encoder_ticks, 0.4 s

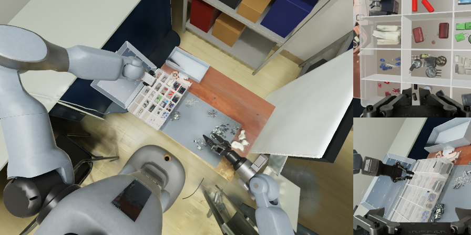R joints 4 14 -61 106 108 -26 -30, 415 -106 199, 22 90 -37, 45 -43 -78, 103. L joints 129 47 -55 -91 -46 19 19, 531 329 18, 29 -1 -96, -96 -2 -29, 11. Camera 297 -17 896, 14 11 -98, 58 -82 -1
2097,2209,1352,3253,3272,1748,1705,103,3518,2578,1418,1017,1528,2262,2270,11

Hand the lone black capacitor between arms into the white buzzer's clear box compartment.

2097,2209,1352,3253,3272,1748,1705,103,3369,2529,1458,918,1548,2297,2334,51
